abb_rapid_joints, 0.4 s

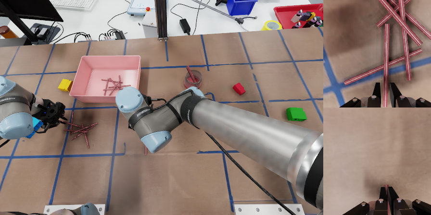R joints 126 -58 100 -132 -91 35, 421 92 16, 0 0 -100, 1 -100 0, 6. L joints -60 -106 -123 -40 90 137, 476 500 26, 0 0 -100, -96 29 0, 15. Camera 221 -17 704, 41 4 -91, -2 -100 -5
T_ROB_R: MoveAbsJ [125.8,-58.4,100.3,-132.2,-90.9,35.0], vmax, fine, tool0;
T_ROB_R: g_MoveTo 5.5;
T_ROB_L: MoveAbsJ [-59.5,-106.0,-123.4,-40.1,90.0,137.4], vmax, fine, tool0;
T_ROB_L: g_MoveTo 15.1;

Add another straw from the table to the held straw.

T_ROB_R: MoveAbsJ [122.6,-67.3,103.8,-127.3,-90.8,31.8], vmax, fine, tool0;
T_ROB_R: g_MoveTo 3.4;
T_ROB_L: MoveAbsJ [-59.5,-107.0,-123.9,-38.8,90.0,137.4], vmax, fine, tool0;
T_ROB_L: g_MoveTo 15.4;
